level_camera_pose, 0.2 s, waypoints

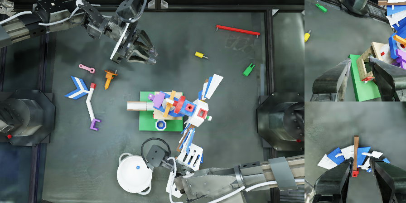R 91 632 -143, 3 100 0, 46 -2 89, 23. L -7 522 176, 84 36 -40, -19 -49 -85, 28. Camera 694, -2 100 9, 100 2 0
R523658214503600500546498589023 L498630294584536460481451415028

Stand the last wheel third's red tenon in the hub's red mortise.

R520657214499600500550500587023
